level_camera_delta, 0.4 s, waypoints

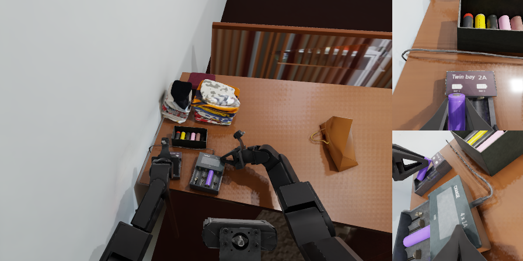R 101 827 527, -88 45 16, 41 54 74, 0. L -119 826 527, 3 68 74, 100 0 -4, 17. Camera 871, -1 77 63, 100 1 0

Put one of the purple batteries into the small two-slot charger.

R505522489495500496500 L501542471486500501483
